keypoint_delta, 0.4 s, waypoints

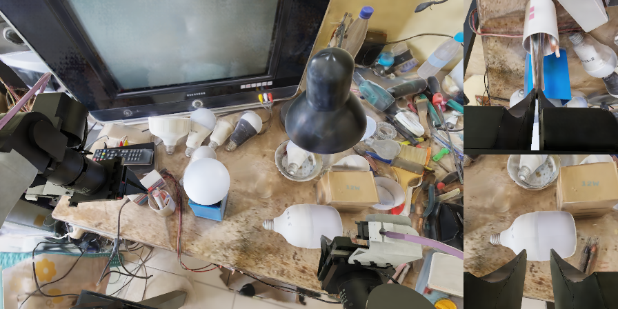R 176 439 51, 8 48 88, 100 1 -9, 25. L -193 473 152, 20 98 3, -3 -3 100, 2. Camera 628, 0 89 45, 100 0 0

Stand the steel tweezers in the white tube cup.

R500500500504500499495500500 L497516496498500503497501512
